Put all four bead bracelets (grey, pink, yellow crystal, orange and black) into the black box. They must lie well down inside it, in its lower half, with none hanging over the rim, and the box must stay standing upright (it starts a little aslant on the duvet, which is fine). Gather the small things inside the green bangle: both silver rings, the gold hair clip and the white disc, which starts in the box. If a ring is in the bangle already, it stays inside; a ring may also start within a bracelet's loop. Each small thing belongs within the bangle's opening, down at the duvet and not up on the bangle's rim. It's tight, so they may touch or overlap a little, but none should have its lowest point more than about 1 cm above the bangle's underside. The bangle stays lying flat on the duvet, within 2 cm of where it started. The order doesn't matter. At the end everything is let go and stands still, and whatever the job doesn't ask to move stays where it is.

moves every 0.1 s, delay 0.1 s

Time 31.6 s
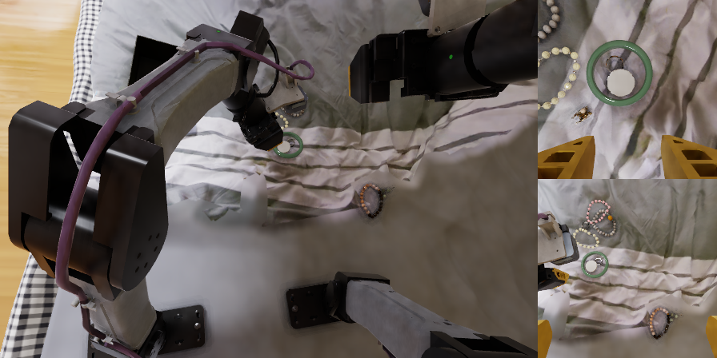C570 R550574310499585552600496508093 L511628317543590506540486409039

R478539519495490501488 L443452484505468501500
R469551527494487502481 L442452484506468501500
R464559533494484502487 L441452481505468501500
R461562537495483502481 L440453477504468502500
R460562539496482503487 L440455474502468502500
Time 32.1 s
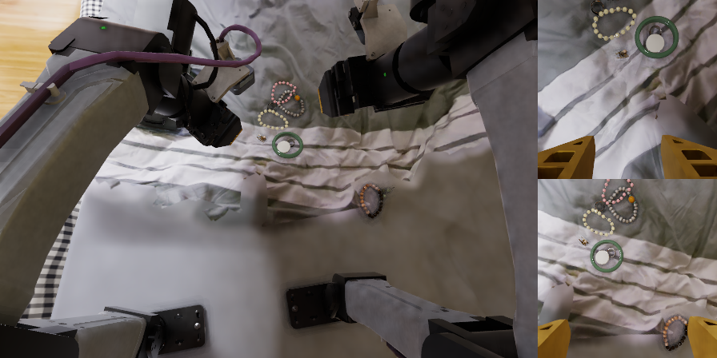C570 R540593316493591540598498522067 L488609311536589529572493431039

R459561539496482503481 L440458472501468503500
R459562538496482503487 L440459470500468503500
R458563537495482502481 L440457471501468504500
R458564535494482502487 L440451472503468504500
R461558531495483502484 L440447473504468504500
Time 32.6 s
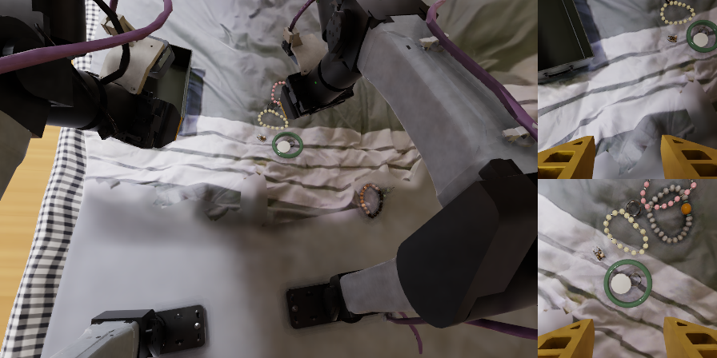C570 R525620329485595526591503542036 L465594303519589542594496466039

R464549530497484502490 L440447471504468504500
R471530526500488503492 L446453471503471504500
R478517521501490503500 L453459472502474504500
R486507512501494503500 L467468476501481504500
R490502507501496503500 L477475481501486504500
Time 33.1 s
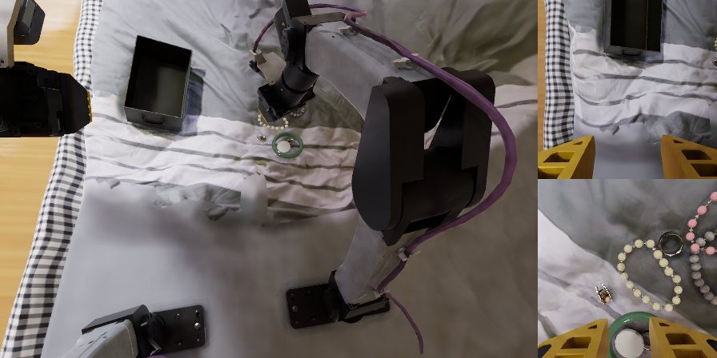C570 R515638338482597518583505555021 L443575295498587549600500505039

R492501503500497502500 L487485487500492503500
R493501502500497502500 L492491491500495502500
R493502502499497502500 L494492495501496502500
R494502501499497502500 L495492497501497502500
R494502501499498502500 L495491498502497503500
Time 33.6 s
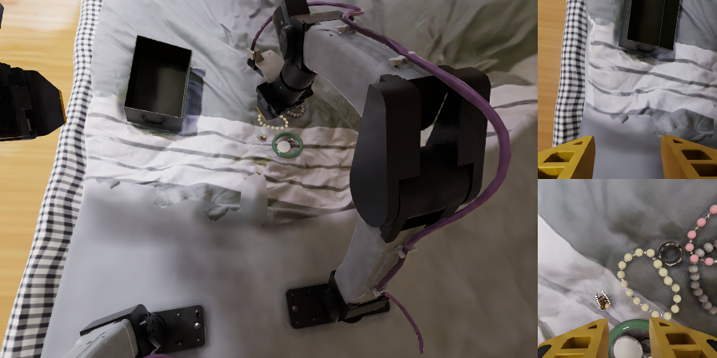C570 R514638338481596518582506556021 L441574292495588547600500509039

R497502499 L494491498502497503500
R498501499 L495493499502498502500
L497495499
L498497499
hold
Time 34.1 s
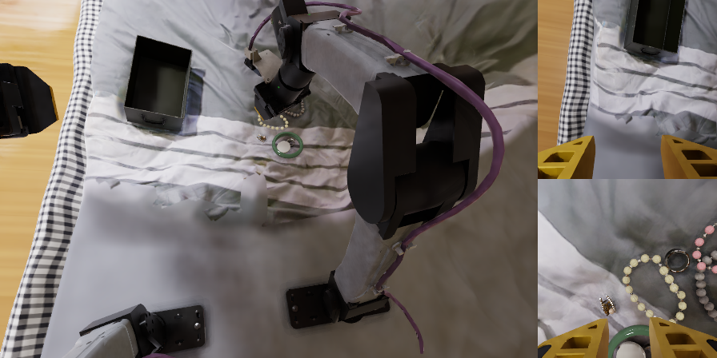C570 R513639339479596517581507558021 L439572292493587548599502512039

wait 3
R499503499499498497500
R498507499498497495500
R496513499497495492500
R498519497496494488500
R501522496496495489500
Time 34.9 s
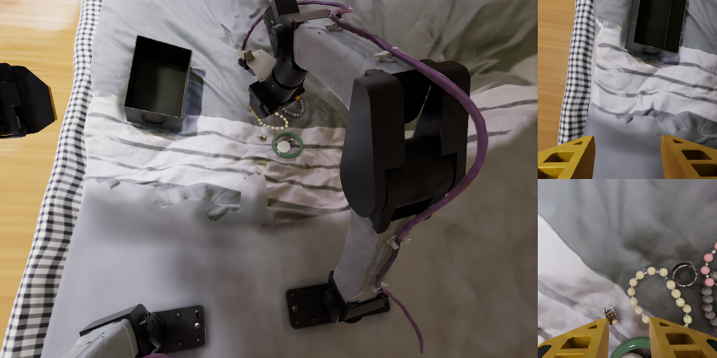C570 R509640340480597516579506561021 L439572292492587548599502512039

R505522495497497490500
R508517495498499493500
R508514498499500494500
R507514498500500495500
R506516497500500495500
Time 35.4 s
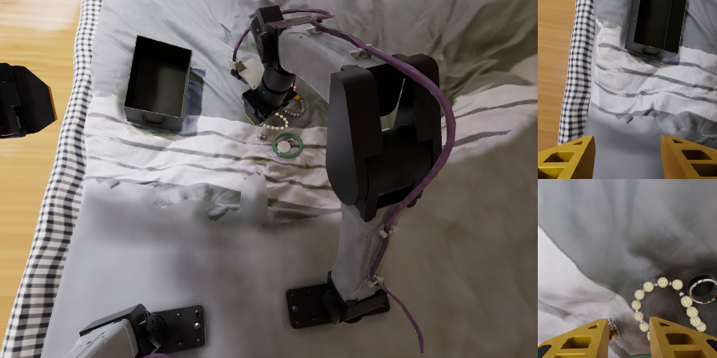C570 R508646339485598513577504564021 L439572292492587548599502512039

R506515498500500496500
R506516497500501496500
R506518497499501496500
R506518496499501496500
R507515496499501496500
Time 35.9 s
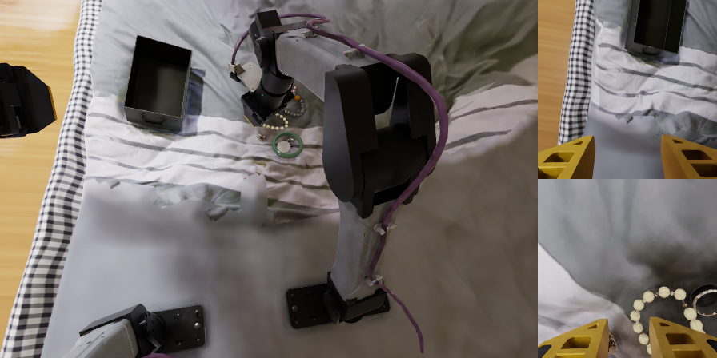C570 R507649340485598513577503564021 L439572292492587548599502512039

R507512495499501496500
R507510495499501496500
R507509495499501496500
R507509495499501496500
R506508495499501497500
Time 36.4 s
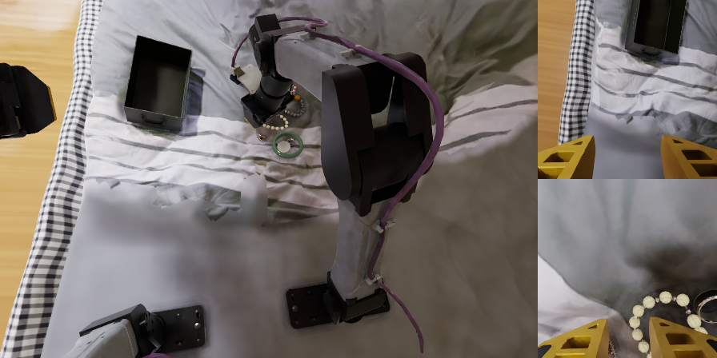C570 R508651340486598513577502564021 L439572292492587549599502512039

R504505497
R503502499
hold
hold
hold
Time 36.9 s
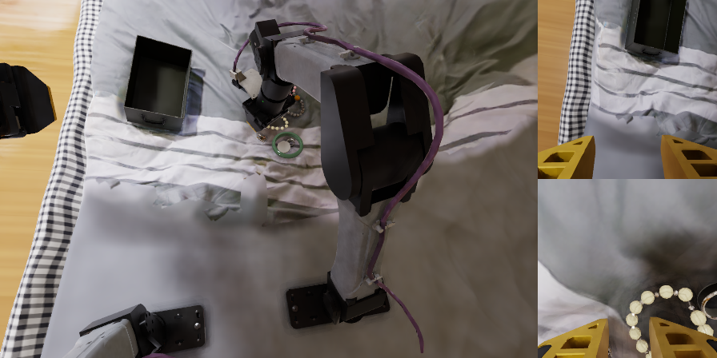C570 R509652339488599513577501564021 L439572292492587549599502512039

hold
R500503500
R500506500
R500508501
R500507501
R500507501
R499508501
R500509501
R500508501
R500508501
R500509501
R500508501
R500508501
R500508501500500500480
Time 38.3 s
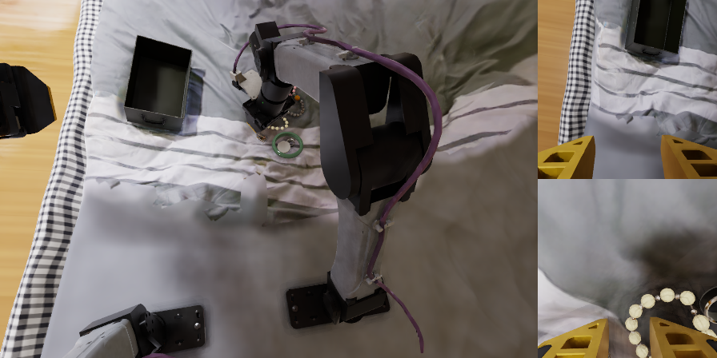C570 R509653339488599513577501564021 L439572292492587549599502512039

R500508501500500500480
R501507500499500499493
R501507500499500499493
R501507500499500499493
R501507500
R501507500
R501507500
R501507500
R501507500
R501507500
R501507500
R501507500
R501500500
R501493499
R501477499501498499493
R502460498503496500493
R501438499508490500493
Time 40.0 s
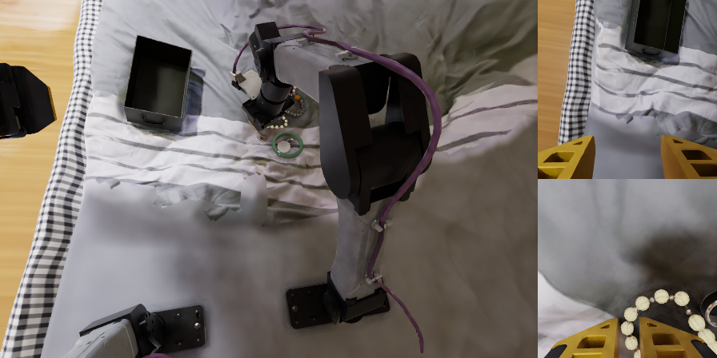C570 R509654339488598513577501564008 L439572292492587549599502512039

R500416499513484501493
R488400505519479503493
R476396508522476505493
R457413509521475506493
R443431508518475506493
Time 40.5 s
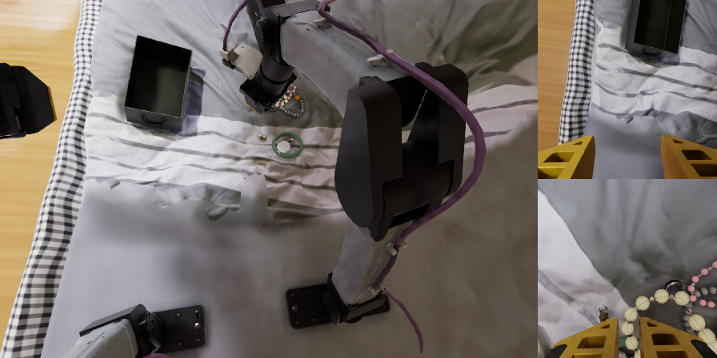C570 R504632342482595525564491577008 L439572292492587549599502512039

R435444508516476507493
R430450511515477508493
R429460514513478509493
R428465514511479510493
R431476513510481510493
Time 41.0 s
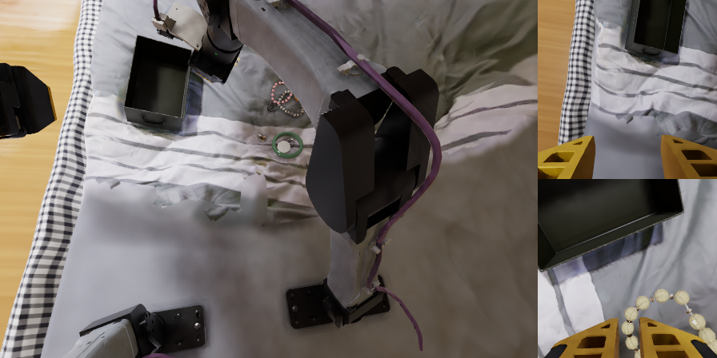C570 R477615348467587537541477588008 L439572292492587549599502512039

R434484511509482511493
R446506509506487509493
R454522511506490508493
R463531512505494507493
R467532513505496507493
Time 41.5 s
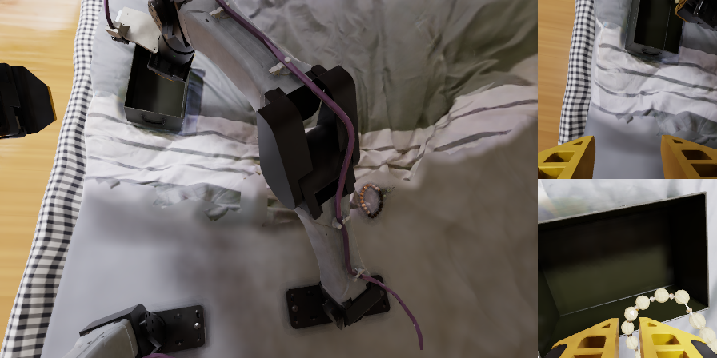C570 R456623352456583535528475593008 L439572292492587549599502512039

R471527512505497507493
R474521511505497507493
R477511510505498507493
R480505509505498506493
R484496507504499506493
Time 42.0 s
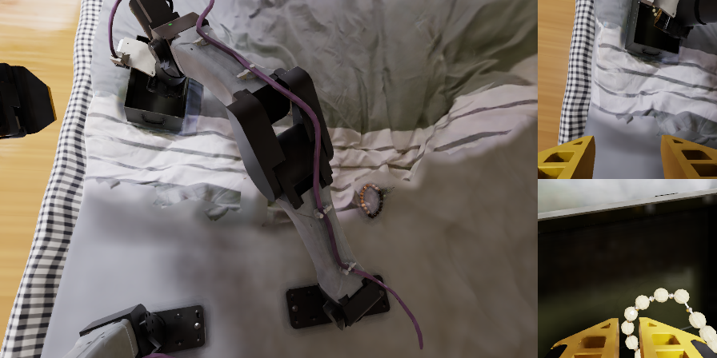C570 R449640354455582535526474593008 L439572292492587549599502512039

R487490505503499505493
R490486504503499505514
R491484504503499505511
R491484504503499505508
R491484503503499505500
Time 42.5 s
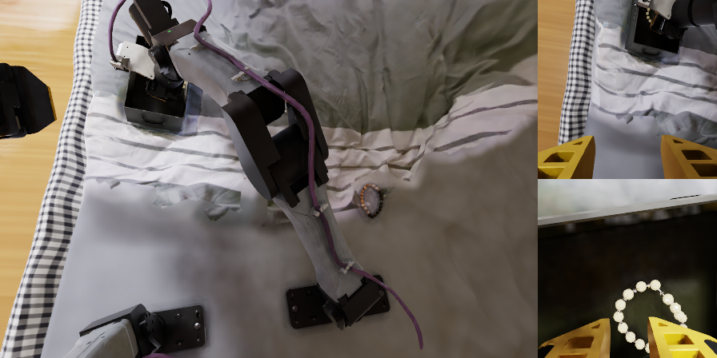C570 R448642355454581536526473593019 L439572292492587549599502512039

R492485502502499504500
R493486501502499504500
R494487501501499503500
R495488502501500503500
R497489502
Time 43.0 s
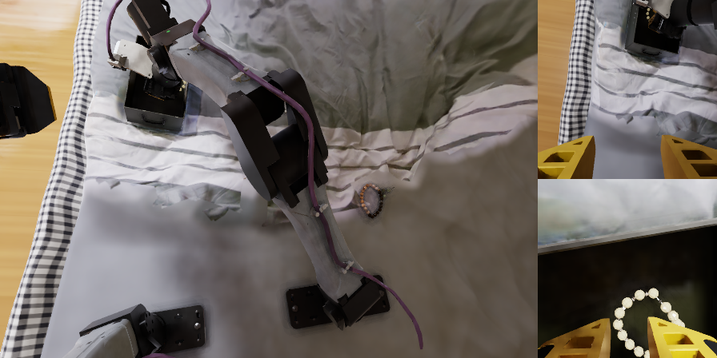C570 R446641356451579537526473593019 L439572292492587549599502512039

R500494500
R501497500
R501497500
R501497500
R501497500
R501497500
R501497500
R501497500
R501497500
R501497500
R501497500
R501497500
R501497500
R501498500
R501498500
R501498500
R501498500
R501498500
R501498500
hold
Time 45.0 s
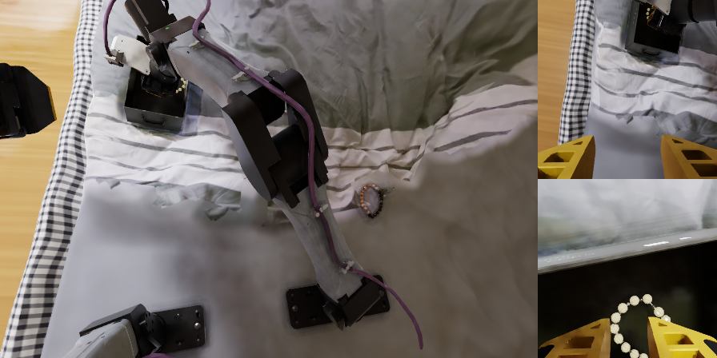C570 R445639356450578537526473593019 L439572292492587549599502512039

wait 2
R501502499
R501502499
R503496498
R505489497
R510477496
R514468494
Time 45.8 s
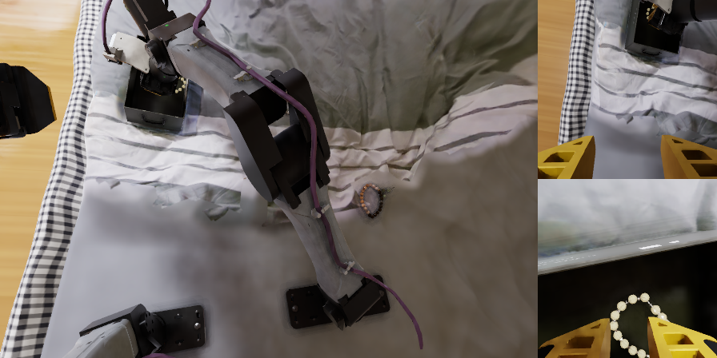C570 R446636356450578537526473592019 L439572292492587549599502512039

R517462493498507498500
R519460493495514496500
R529467496492523495500
R537473498490530493500
R554494500487535493500
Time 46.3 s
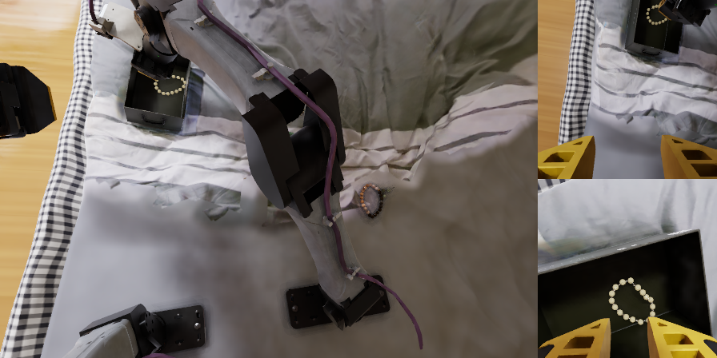C570 R450620353454579540537475590019 L439572292492587549599502512039

R564509504486538493500
R573523507485540494500
R577531509484541495500
R574534508485541497500
R570531506485540498500
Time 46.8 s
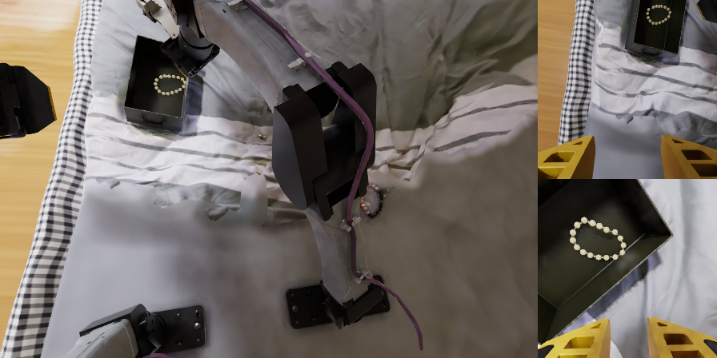C570 R473621355476588541572487568019 L439572292492587549599502512039

R568527505487540500500
R567524506488540502500
R568525504488540503500
R567525505488540505500
R560524503489536505500
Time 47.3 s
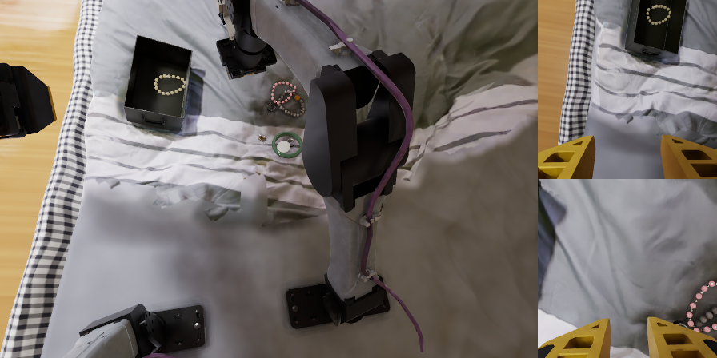C570 R503631358493594533597499522019 L439572292492587549599502512039

R553523502491533506500
R536519499493525505500
R523515498495518505500
R511509500498510504500
R505506501499505502500
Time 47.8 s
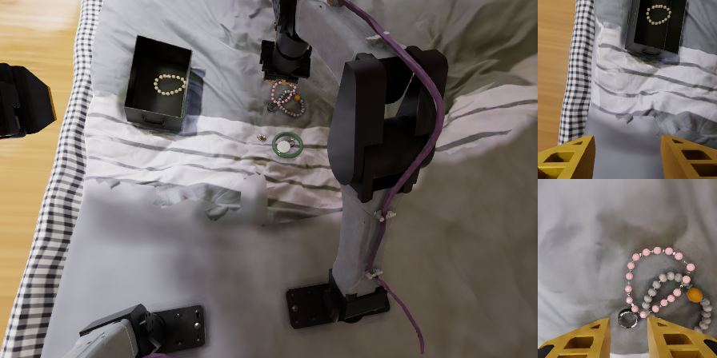C570 R519637358498596527600504492019 L439572292492587549599502512039

R501505501
R502505502
R502505502
R502505502
R502504501
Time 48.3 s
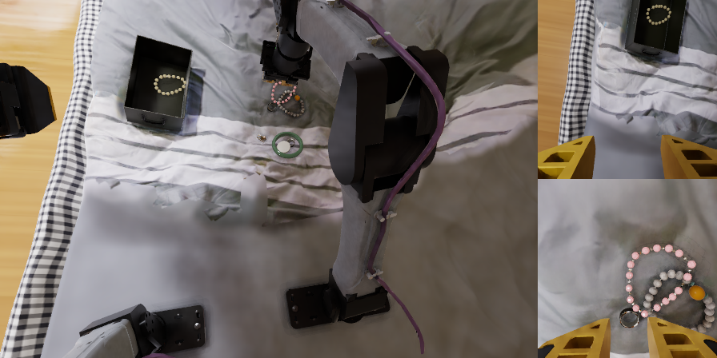C570 R518637357497596526599506489019 L439572292492587549599502512039

R502505501
R502505500
R502505499
R502504499
R501504499
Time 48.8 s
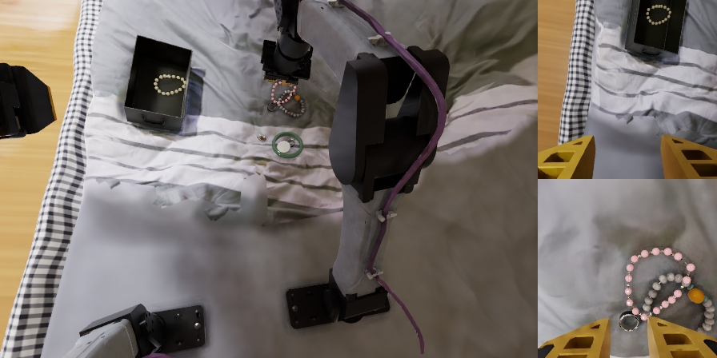C570 R519637358497596527599506489019 L439572292492587549599502512039

R500503500
R500502500
R500502500
R500502500
R500502500
R500502500
R500502500
R500502500
R500502500
R500502500
R500502500
hold
R500502500
R499503501500505500500
R499504502500509499500
R498506503500517498500
R498508505500522497500
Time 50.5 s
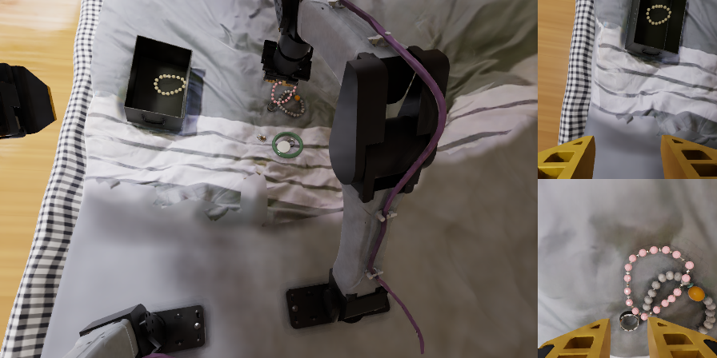C570 R519638358498596527598507484019 L439572292492587549599502512039

R497508507500526495500
R495507507501528495500
R496507505500529494500
R499508502499530494500
R503514502498524494500
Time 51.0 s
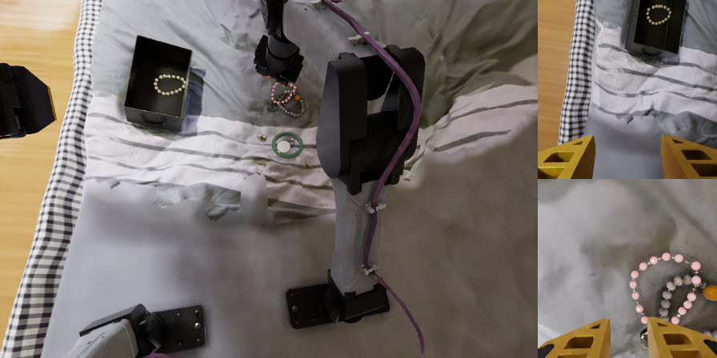C570 R517640362508596527588506452019 L439572292492587549599502512039

R506519500498517494500
R506518497497510494500
R505516497498506495500
R504512499499503496500
R503511501500502496500
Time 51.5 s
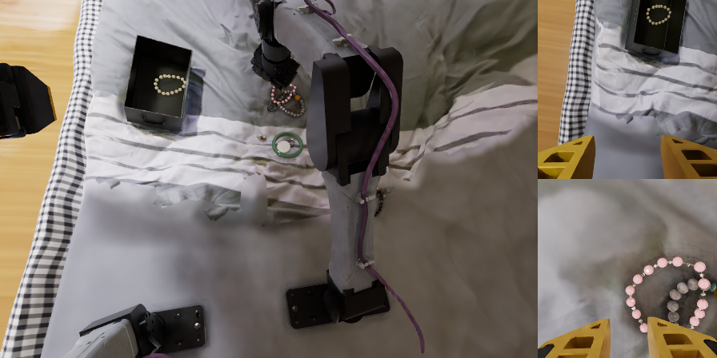C570 R518645362513596523580503441019 L439572292492587549599502512039

R503513500499501496500
R504514501500501496500
R504514502500501496500
R504513503501501496500
R504512502501501496500
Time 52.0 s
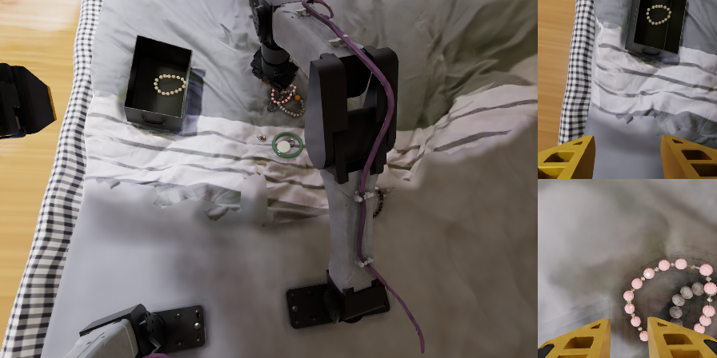C570 R518648362514596522580502440019 L439572292492587549599502512039

R504510501500501496500
R504508500500501496500
R504508499500501496500
R503507499500501496500
R503507499500501496500
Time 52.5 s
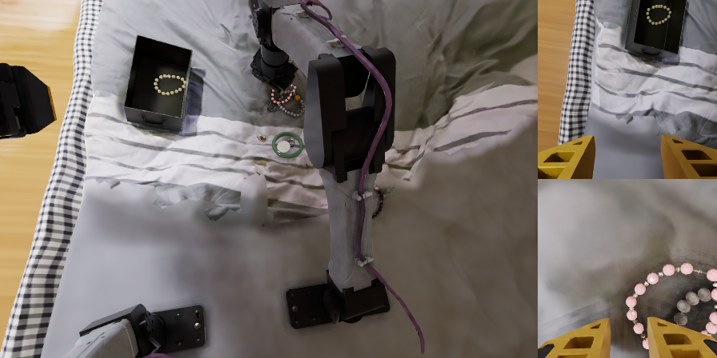C570 R518649363514596523580503440019 L439572292492587549599502512039

R504507499500501497500
R503506498
R501504498
hold
hold
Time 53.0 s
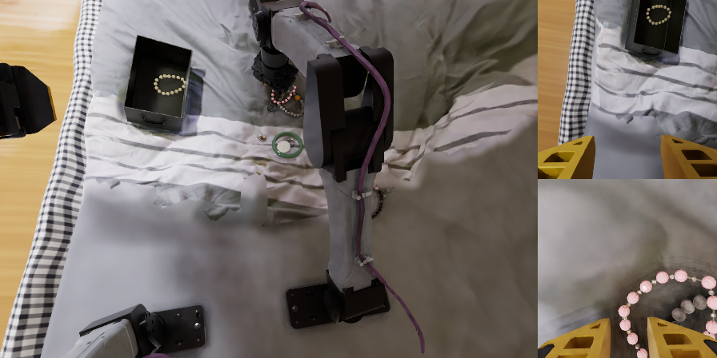C570 R519651363517596523579501439019 L439572292492587549599502512039

hold
R499504499
R499507500
R500510500
R499510500
R500512500
R500514500
R500514500
R500514500
R500514500
R500514500
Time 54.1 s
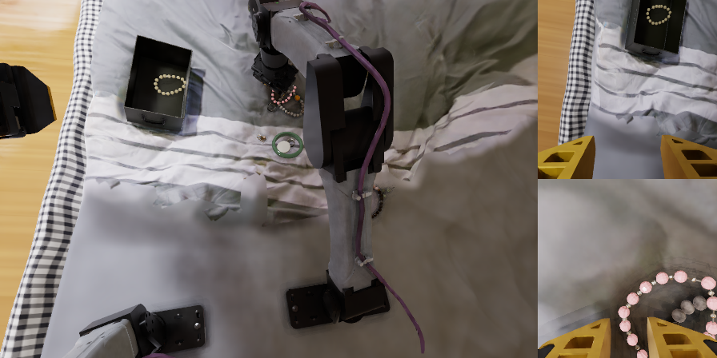C570 R519651363517596523579501439018 L439572292492587549599502512039

R500514500
R500514500
R500514500499499500482
R500514500499499500482
R500514498498499500493
R500513498498499500494
R500513498498499500494
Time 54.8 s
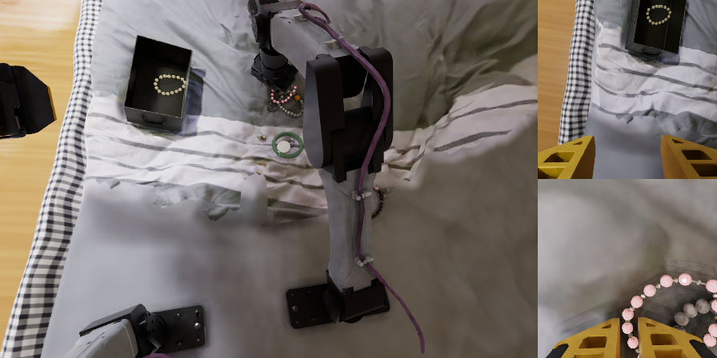C570 R519651363518595525579501439007 L439572292492587549599502512039

R500513498
R500513498
R500513498
R500513498
R500513498
R500513498
R500513498
R500513498
R500507498
R499500497
R499487497498496500494
R498473496498492499494
R497457497499481497494
R496443497500471495494
R494431496502463494494
R491421495503458494494
R481415493506454496494
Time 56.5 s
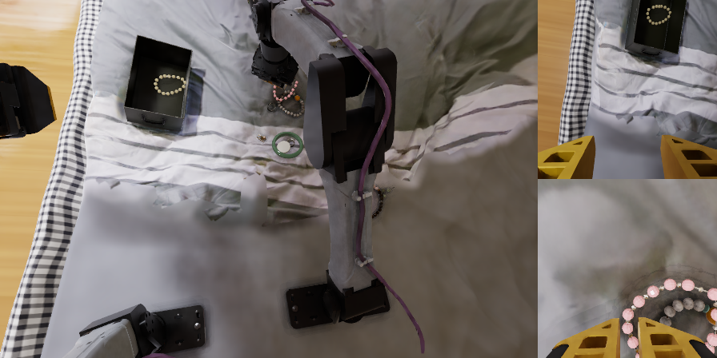C570 R519645363518595525591494459007 L439572292492587549599502512039

R471416491508451497494
R457429484508449497494
R447442481508448498494
R441453478508449499494
R440460477508450500494
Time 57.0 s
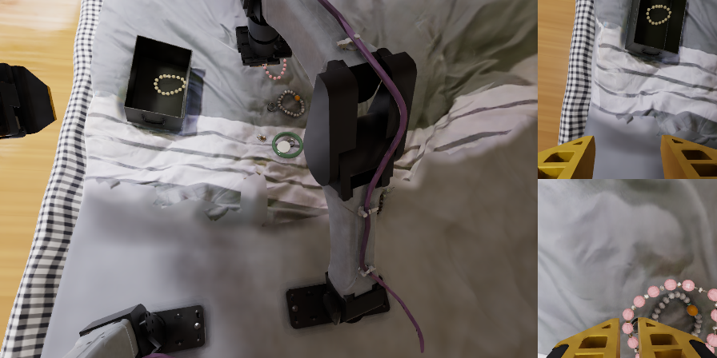C570 R507627361508592537598487513007 L439572292492587549599502512039

R439460480510451502494
R438457484512452504494
R437454485513452506494
R436452484514452508494
R435450484514452510494
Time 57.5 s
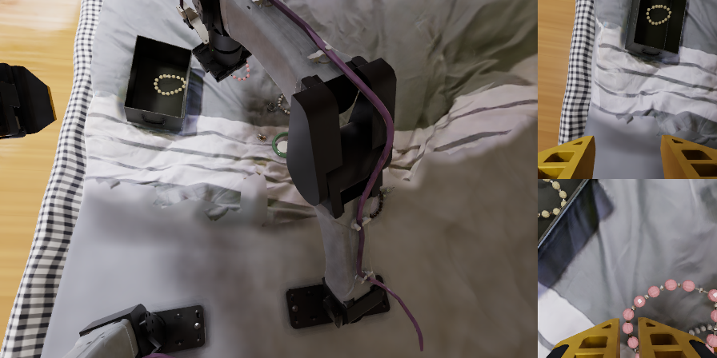C570 R486625354490592539576482562007 L439572292492587549599502512039

R433447484514451512494
R435453487513455513494
R436464490512459513494
R445496494508469510494
R451523499505477508494
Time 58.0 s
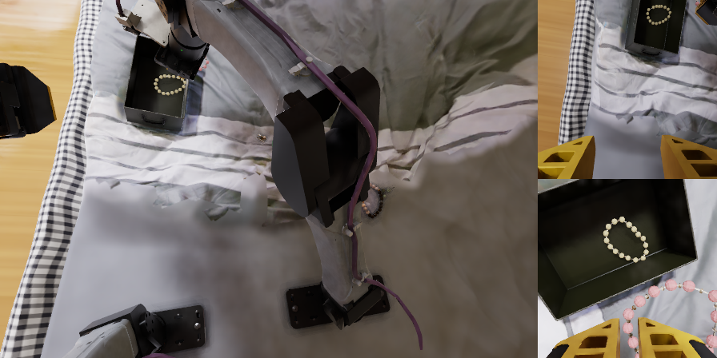C570 R462617349463586536536477590007 L439572292492587549599502512039

R460538503503485507494
R466540505502489507494
R470531506503492507494
R470521508504493508494
R473512506504494509494
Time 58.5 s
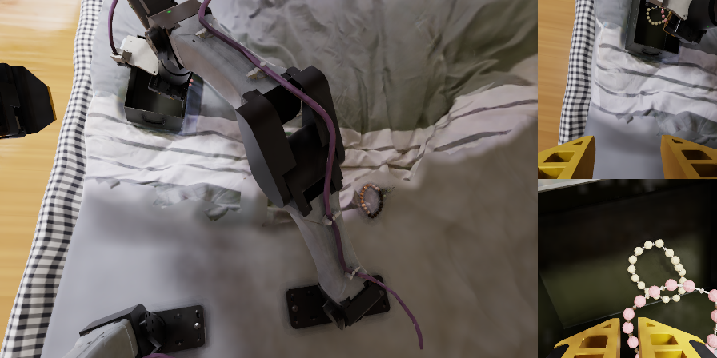C570 R455636349461586532528478593007 L439572292492587549599502512039

R475508505503495508494
R480501502502495507494
R483495501502495507494
R485489500502495507514
R486487500502495507512
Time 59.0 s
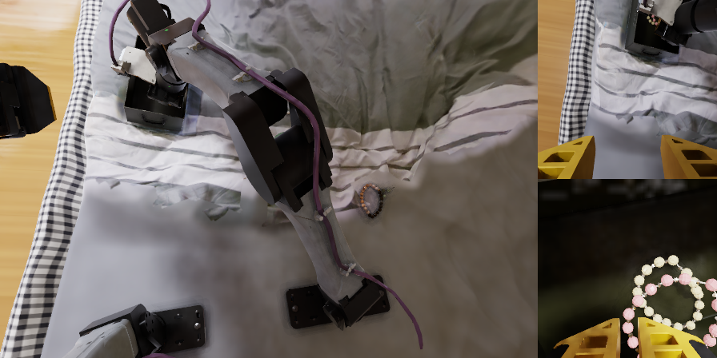C570 R451642351460585533527476593007 L439572292492587549599502512039

R487488499501495506510
R488489498501495506500
R489489498501496505500
R491490499501497504500
R494491500501498503500
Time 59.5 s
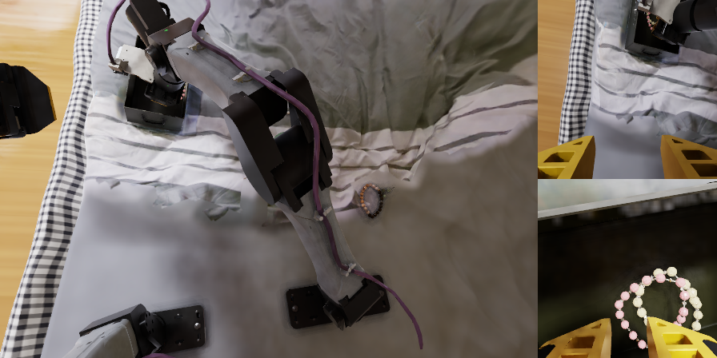C570 R449641351456584533526477594018 L439572292492587549599502512039

R496492501
R498492502
R499493503
R500493503
R500493503
R500494502
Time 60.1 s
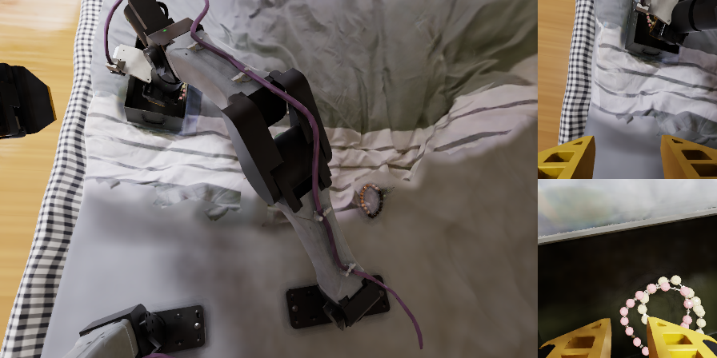C570 R448640350454583532525478594018 L439572292492587549599502512039

R501496502
R501496501
R501497501
R501497501
R501497501
R501497501
R501497501
R501497501
R501497501
R501497501
R501497501
R501497501
R501497501
R500497500
R500497500
R500497500
R501498501
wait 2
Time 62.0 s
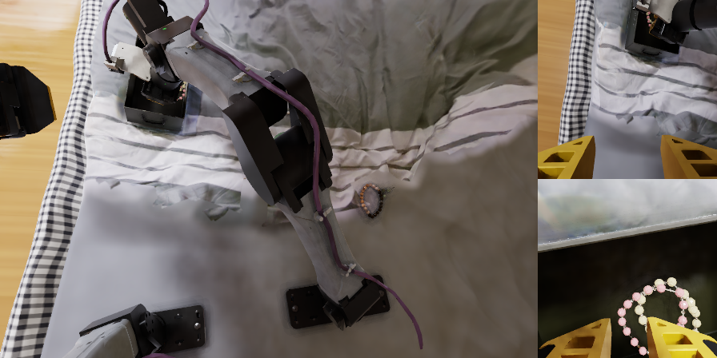C570 R447639350453582532525477594018 L439572292492587549599502512039

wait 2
R503494499
R505487498
R509475496
R513467493
R519459491497506496500
R524456491496512494500
